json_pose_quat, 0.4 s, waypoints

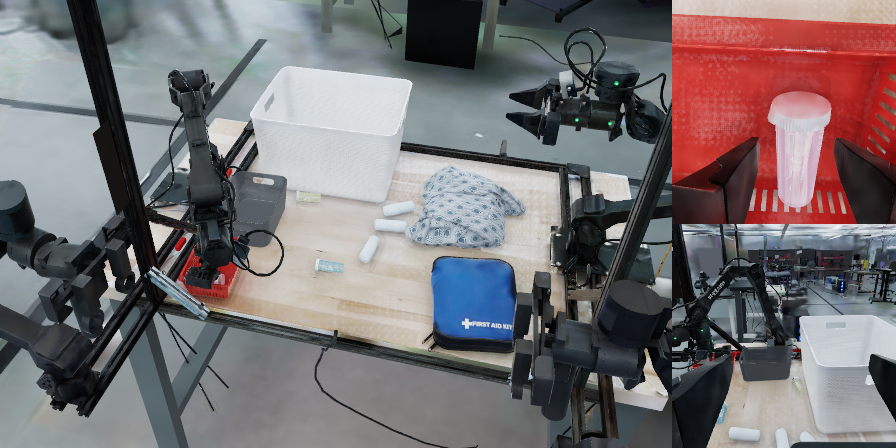R 9 -239 367, 3 100 -4, 100 -3 0, 80. L -285 341 21, -1 14 -99, -100 -10 0, 42. Camera -1148 -154 976, 75 18 -64, 24 -97 1
{"right": {"position": [0.009, -0.239, 0.367], "rotation": [0.481, -0.517, -0.501, -0.500], "gripper": 0.080}, "left": {"position": [-0.285, 0.341, 0.021], "rotation": [0.048, -0.739, 0.670, 0.053], "gripper": 0.042}}

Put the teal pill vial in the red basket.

{"left": {"position": [-0.229, 0.292, 0.092], "rotation": [-0.001, -0.741, 0.672, 0.001], "gripper": 0.043}}
